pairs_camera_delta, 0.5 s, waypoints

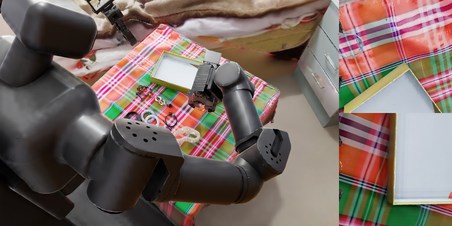R 119 -23 1098, 8 28 96, 95 27 -16, 21. L -153 -289 1196, 42 55 72, 48 54 -69, 16. Camera 990, 0 -51 -86

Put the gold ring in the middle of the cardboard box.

R: position x=-33 y=-129 z=+68 rotation rx=+10.2 ry=-1.7 rz=-7.9 grip=-14 | L: position x=+0 y=+0 z=+0 grip=+1
